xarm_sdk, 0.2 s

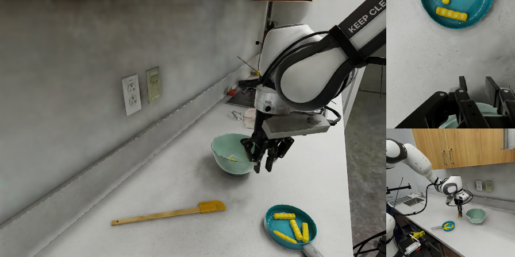R 540 40 99, -2 0 -100, 62 78 -1, 30. Camera 367 553 482, 55 -69 -47, -78 -63 1
arm.set_servo_cartesian([539.6, 40.3, 99.3, -179.6, -0.9, 141.5])
arm.set_gripper_position(289)

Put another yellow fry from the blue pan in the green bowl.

arm.set_servo_cartesian([484.5, 54.4, 92.1, -179.9, 0.1, 136.5])
arm.set_gripper_position(288)
